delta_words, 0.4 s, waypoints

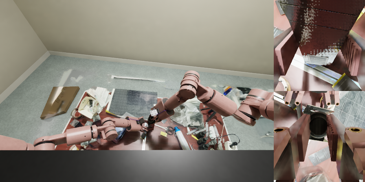R 87 652 301, -28 95 15, -27 -23 94, 18. L 78 797 312, 72 66 21, 28 0 -96, 42. Base. Camera 868, -1 79 61, 100 1 0

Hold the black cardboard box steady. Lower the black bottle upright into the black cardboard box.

R right 2 down 8 near 8 tipaway 0 close 18 L left 2 down 3 near 1 tipaway 0 close 3 B500500500
